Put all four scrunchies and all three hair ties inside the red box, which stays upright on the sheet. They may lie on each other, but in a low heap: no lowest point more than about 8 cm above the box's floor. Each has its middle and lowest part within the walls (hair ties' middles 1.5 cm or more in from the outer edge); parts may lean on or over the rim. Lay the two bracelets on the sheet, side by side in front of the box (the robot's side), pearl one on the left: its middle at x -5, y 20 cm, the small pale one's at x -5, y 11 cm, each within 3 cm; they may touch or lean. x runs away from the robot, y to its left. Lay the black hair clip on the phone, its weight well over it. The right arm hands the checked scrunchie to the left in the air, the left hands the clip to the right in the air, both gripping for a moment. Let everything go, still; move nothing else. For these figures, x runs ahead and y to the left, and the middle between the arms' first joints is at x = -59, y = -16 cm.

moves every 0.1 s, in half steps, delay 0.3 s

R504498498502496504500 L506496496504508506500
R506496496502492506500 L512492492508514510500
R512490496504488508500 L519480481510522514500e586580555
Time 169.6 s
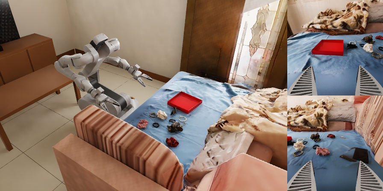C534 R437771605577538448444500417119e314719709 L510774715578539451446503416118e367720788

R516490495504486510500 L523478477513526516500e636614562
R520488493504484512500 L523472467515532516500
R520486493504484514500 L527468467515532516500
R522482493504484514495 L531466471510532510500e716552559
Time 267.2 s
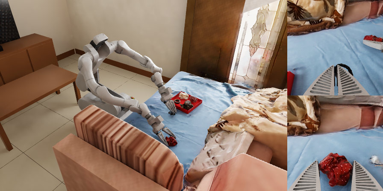C534 R550800543566548443435500424088e413740617 L562785613544568441420500440006e506718744

R504494500500500500460
R500478502
R494460504
R490440504
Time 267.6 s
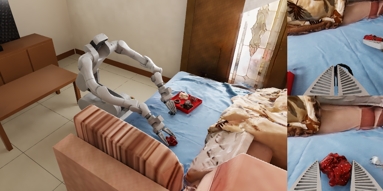C534 R551799543567547442435500424086e413740616 L562785613544568441420500440006e506718744

R488432506
R490438506e481498483
R490446504e488500490
R490482506
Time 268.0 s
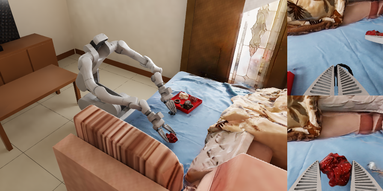C534 R550790544567547442434500425086e411739613 L562785613544568441420500440006e506718744

R494504504
R496508502
R496506500
R496506500
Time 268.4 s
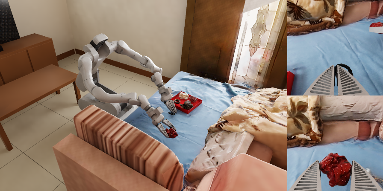C534 R549780545567547442435501424086e409738610 L562785613544568441420500440006e506718744

R496506500
R498504500
hold
hold
hold
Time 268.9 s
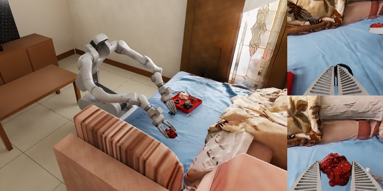C534 R549781545567547442435500424086e409739610 L562785613544568441420500440006e506718744

R505502530498494500507 L509498516
R512502558498490500500 L519496529
R516504574498488500500 L523496537500502502500
R516504576500488500500 L521496539
R517504578500486500500 L523494539
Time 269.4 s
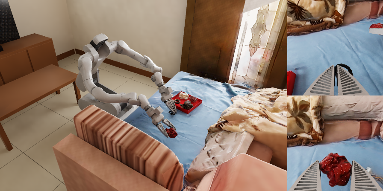C534 R550781549568547444436500423086e408739610 L564785614544568441420500440006e506718745

R512504552500490500500 L515498526502500502500
R510506550498490500500e499516516 L515498528
R514504564498488500500e501518522 L521494535
R517510584500486502500 L529492543500502502500
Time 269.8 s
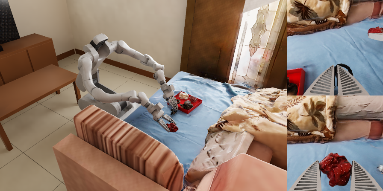C534 R553781562572547449442500418086e407742612 L568784622543568441420499441006e507716751

R512504556500492502500 L519496529
R514500554500492500500 L523494531e499498518
R516502568500488500500 L525494537e497498522
R519504579500486500500 L523504545502502502500
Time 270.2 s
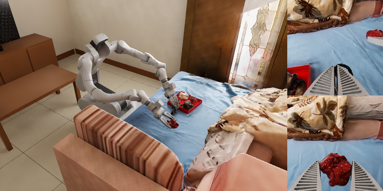C534 R555782574575547454448499414086e406744614 L571783628541569441419498441006e507714756

R512502554498490500500 L517502531
R512502554498490500500e503512520 L525498533
R516502566500488500500e505514524 L525498537
R517506584502486500500 L531498545502500500500
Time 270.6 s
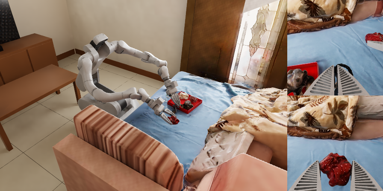C534 R558782585578547459454499411086e407745616 L575783635540570441418497442006e507712760

R512502556500492500500 L523498531
R512502556498490500500 L525498531
R516502566498488500500 L525500537
R519500577500486500500 L529500545502500502500
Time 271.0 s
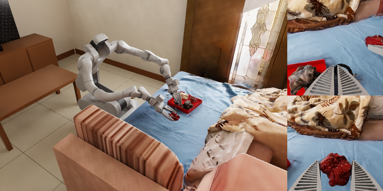C534 R560782597581547464460499408086e407747620 L579782641539570441418497442006e507710764

R514496554500492500500 L521500531
R516494554498490498500e509508522 L523498533e496498510
R518496565498488498500e509508526 L523502539e496498514
R517504582500486500500 L526508547502500502500
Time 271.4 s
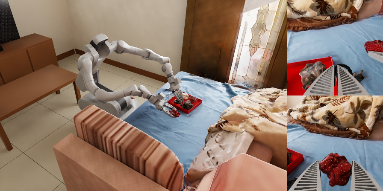C534 R563783609583547470467499406086e409748622 L583782648538571441418497443006e506708768

R512502556500490500500 L519506531
R512500554500492500500 L523498529
R516498564498490500500 L525498535502502500500
R519498577498486500500 L532500547
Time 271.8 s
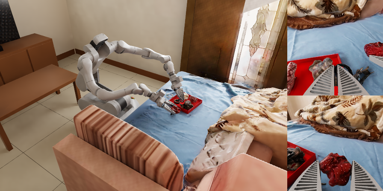C534 R565783621585546476474498404086e410749626 L587783655538572442418497443006e506706771

R514496550500490500500 L523496531
R514496550500492500500 L523498531
R516498564498490500500 L525502535500502502500
R519498577498486498500 L531500545
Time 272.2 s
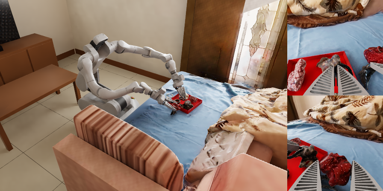C534 R568783632587547482480498402086e413749629 L591783662537573442418497443006e506704773

R514496550498490498500e511502524 L523496529
R516494550500490498500e511502526 L521498527
R514504568500488502500 L521504533502500500500
R515504580500488502500 L527504541
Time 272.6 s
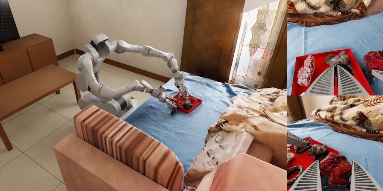C534 R570783644588546487487497401086e415748632 L595783669536573442417496444006e506701774

R514498554500492500500 L519500527
R514496552498490498500 L517506521500500500500
R516498564498488498500 L515514522
R520496573500488498500 L517516523500502500500
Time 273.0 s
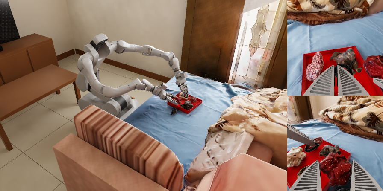C534 R573784656588547493494497400086e418748637 L599784675536574443417496444006e505700775

R520510561500490498500 L513524516
R516526554500490498500 L510532510
R511536530 L502534502e500524490
R506538512e495508526 L498534500e500524490
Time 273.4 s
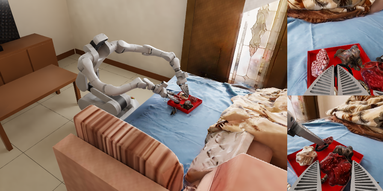C534 R575786668588547499501497400085e420747641 L602786679535574442417496444006e505700775

R502528504e495510520 L492530498
R498520506 L496520498
R502504504500500498520 L498512498502500502519
R502500502500500498520 L498508498502500502519
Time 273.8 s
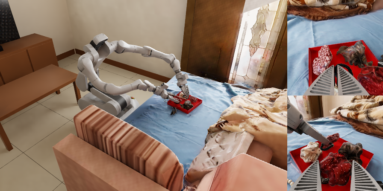C534 R577793672588547502504496400085e421747645 L603792680535574442417496444006e505703774

R500496504500500500512 L498500498500500500512
R498492502 L498498500
R486472504 L496478506
R476456501 L496454510
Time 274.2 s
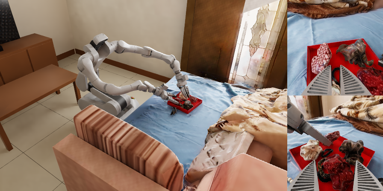C534 R577794672588547502504496400103e420748646 L602794680535574443417496444022e505704773

R468438501 L496432512
R464426501 L498418510
R472430503 L500422508
R480442503 L502432506
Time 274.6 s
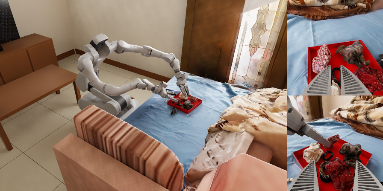C534 R574787673589546501504496400104e419749643 L601788681534574443417495444022e505702776

R490468502 L502460502
R498486502e498504504 L500482498
Re496504506 L498496498
R498500506
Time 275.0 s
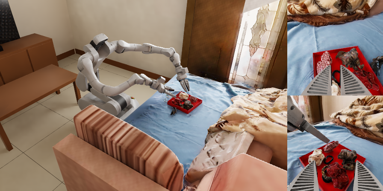C534 R569775673588547502504496400104e418749640 L601775683535574443417496444022e504697779

R498500504
hold
hold
hold
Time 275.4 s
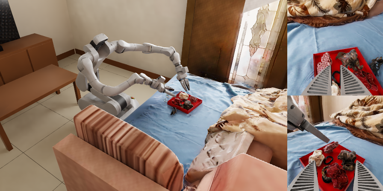C534 R569774672588547502504496400104e418749640 L601774683535574443417496444022e504696779

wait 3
R483498479500500502495 L490506488500506498508
R465496457500498504495 L481512479500512496508
R454498443500498506494 L475518477500514494510
R450500442500498506494 L475520477500514494507
R450498442500498506494 L473524479500514494500
R469502465 L484518489500510496500
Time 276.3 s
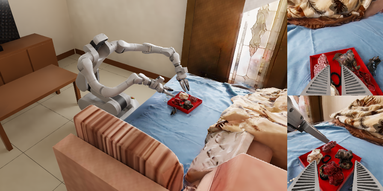C534 R564773667588548502505496400098e415750636 L598774679533573440414497448029e504696779

R469502465500500504494e480506487 L482518487502510496506
R459498457502498506495e473506481 L477520479502514494506
R448500448502498508500 L469524471500516494500
R465504469 L481518483500510496500
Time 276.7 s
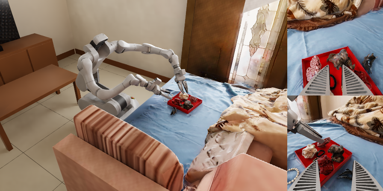C534 R557772657586550503506496400090e410750628 L594777676530572437410499456034e503698780

R467502467500500504495 L481518485500510496505
R459498457500498506495 L475520477500514494505
R452498442500498506500 L469524471500516494500
R469500463 L479518483500510496500
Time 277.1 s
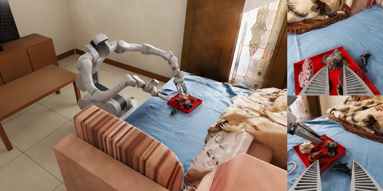C534 R549771649585553504506497400085e405751624 L590780671527570435407502463038e503699780

R467502465500500506495 L477518481500512496506
R459498457502498506495 L473520475500516494506
R452496444500498506500e462474443 L469522469500516494500
R467502463e473476455 L479516481500510498500
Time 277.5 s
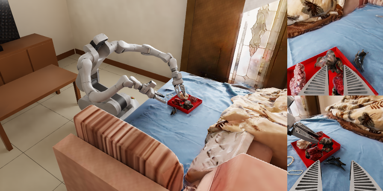C534 R542770640583556505507497400080e400750617 L586782667524569432404505471041e503701780

R473490457498500502495 L477518481500512496506e498520494
R465488455502500504495 L475520477500514494506e498524492
R454490439500500506500 L465528469498516496500
R467500465e469472463 L477518481498510498500
